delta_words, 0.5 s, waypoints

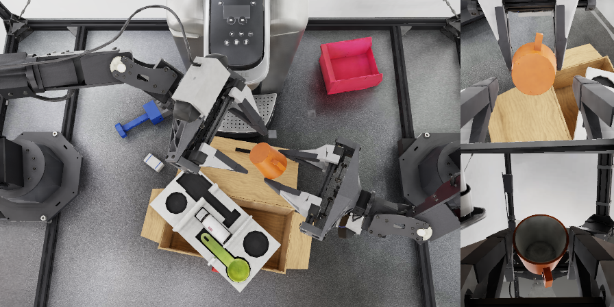R 64 549 129, -89 18 43, -43 0 -90, 45. L 20 507 149, 77 52 -37, -44 0 -90, 61. Camera 815, -2 96 27, 100 2 0

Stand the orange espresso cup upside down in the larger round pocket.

R right 0 tipaway 0 close 12 L right 16 down 8 near 7 tipaway 0 open 1
